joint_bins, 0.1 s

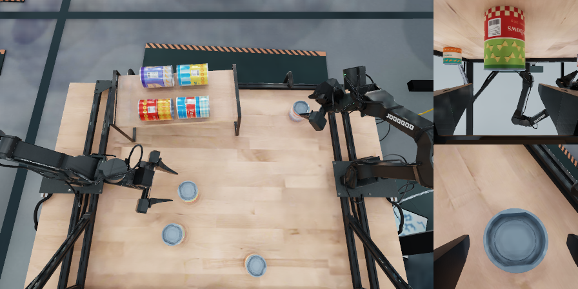R joints -76 74 37 -24 -29 -40, 258 -311 85, 31 57 -76, 88 -47 0, 79. L joints -6 57 9 26 0 0, -41 154 108, -12 -91 -39, 99 -13 0, 79. Camera -173 21 899, 33 -1 -95, 1 -100 1

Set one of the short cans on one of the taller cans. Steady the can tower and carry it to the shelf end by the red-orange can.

128 129 127 130 129 128 255 128 131 128 131 128 128 255
